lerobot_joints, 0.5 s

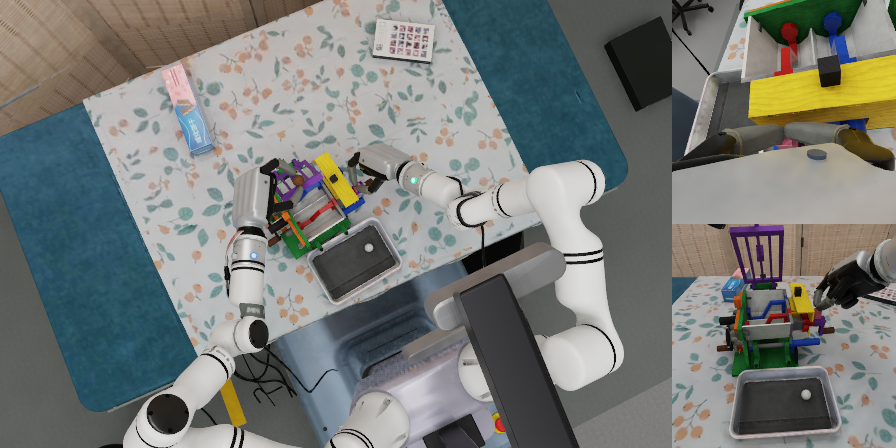R joints 81 -69 -2 -100 -11 34 6, 428 -58 137, -27 73 -63, 96 12 -27, 0, tips -11 84 125, -9 110 131, -17 87 81, -34 86 77, -53 91 74. L joints -62 -57 -18 -111 33 46 -10, 465 54 300, -4 -87 -50, 100 -7 4, 21, tips -5 72 133, -4 118 140, 7 85 85, 25 87 81, 44 93 78. Camera 255 77 1385, 10 -5 -99, -44 -90 0
{"right_j1.pos": 80.5, "right_j2.pos": -69.4, "right_j3.pos": -2.2, "right_j4.pos": -99.8, "right_j5.pos": -11.4, "right_j6.pos": 33.8, "right_j7.pos": 6.4, "right_grip.pos": 0, "right_thumb_x.pos": -10.8, "right_thumb_y.pos": 84.1, "right_thumb_z.pos": 125.4, "right_index_x.pos": -8.6, "right_index_y.pos": 110.2, "right_index_z.pos": 130.9, "right_middle_x.pos": -16.5, "right_middle_y.pos": 86.5, "right_middle_z.pos": 81.5, "right_ring_x.pos": -34.4, "right_ring_y.pos": 86.2, "right_ring_z.pos": 76.8, "right_little_x.pos": -53.4, "right_little_y.pos": 91.1, "right_little_z.pos": 73.5, "left_j1.pos": -62.3, "left_j2.pos": -57.4, "left_j3.pos": -18.2, "left_j4.pos": -111.3, "left_j5.pos": 32.6, "left_j6.pos": 45.6, "left_j7.pos": -9.8, "left_grip.pos": 22, "left_thumb_x.pos": -5.3, "left_thumb_y.pos": 72.0, "left_thumb_z.pos": 133.3, "left_index_x.pos": -3.5, "left_index_y.pos": 118.2, "left_index_z.pos": 140.1, "left_middle_x.pos": 7.2, "left_middle_y.pos": 85.4, "left_middle_z.pos": 85.1, "left_ring_x.pos": 25.1, "left_ring_y.pos": 86.7, "left_ring_z.pos": 80.7, "left_little_x.pos": 43.6, "left_little_y.pos": 92.7, "left_little_z.pos": 78.2}

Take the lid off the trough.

{"right_j1.pos": 80.5, "right_j2.pos": -69.4, "right_j3.pos": -2.2, "right_j4.pos": -99.8, "right_j5.pos": -11.4, "right_j6.pos": 33.8, "right_j7.pos": 6.4, "right_grip.pos": 0, "right_thumb_x.pos": -10.8, "right_thumb_y.pos": 84.1, "right_thumb_z.pos": 125.4, "right_index_x.pos": -8.6, "right_index_y.pos": 110.1, "right_index_z.pos": 130.9, "right_middle_x.pos": -16.6, "right_middle_y.pos": 86.5, "right_middle_z.pos": 81.6, "right_ring_x.pos": -34.4, "right_ring_y.pos": 86.2, "right_ring_z.pos": 76.8, "right_little_x.pos": -53.4, "right_little_y.pos": 91.1, "right_little_z.pos": 73.5, "left_j1.pos": -67.0, "left_j2.pos": -55.7, "left_j3.pos": -21.6, "left_j4.pos": -94.2, "left_j5.pos": 29.7, "left_j6.pos": 22.6, "left_j7.pos": -17.8, "left_grip.pos": 3, "left_thumb_x.pos": -5.3, "left_thumb_y.pos": 71.9, "left_thumb_z.pos": 133.3, "left_index_x.pos": -3.5, "left_index_y.pos": 118.2, "left_index_z.pos": 140.1, "left_middle_x.pos": 7.2, "left_middle_y.pos": 85.4, "left_middle_z.pos": 85.2, "left_ring_x.pos": 25.1, "left_ring_y.pos": 86.7, "left_ring_z.pos": 80.7, "left_little_x.pos": 43.6, "left_little_y.pos": 92.7, "left_little_z.pos": 78.1}
